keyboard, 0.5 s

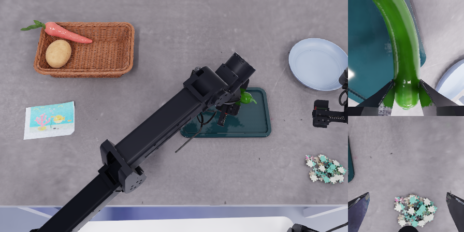R 406 669 297, 14 94 32, 99 -10 -14, 88. L 190 756 406, 46 82 35, 30 -52 80, 27. Camera 848, 1 91 41, 100 -1 0

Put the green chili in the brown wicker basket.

L> a43 r38 w10 i5 e6 j3 x10
